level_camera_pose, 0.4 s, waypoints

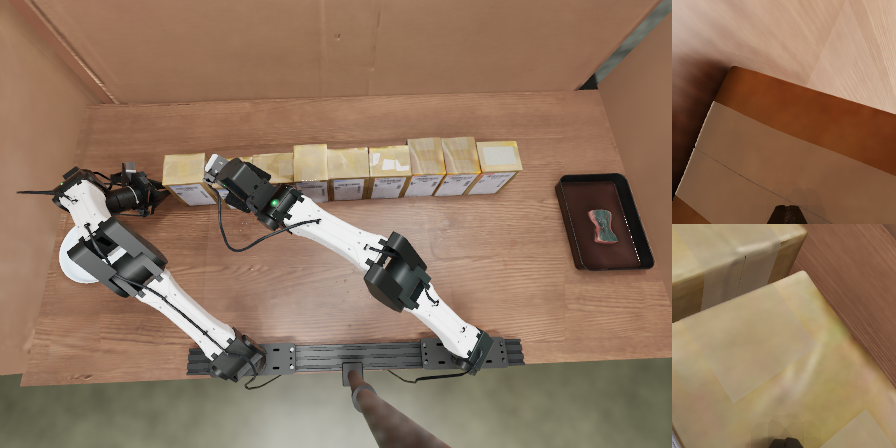R -250 752 373, -54 59 60, 53 -31 79, 0. L -450 840 391, 59 60 54, 43 -80 42, 0. Camera 908, -1 95 32, 100 1 0
R438688343446559560553469579000 L387710348559560554543420542000

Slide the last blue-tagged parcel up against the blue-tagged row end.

R438691343447561559553470579000 L392708348561556556539417540000
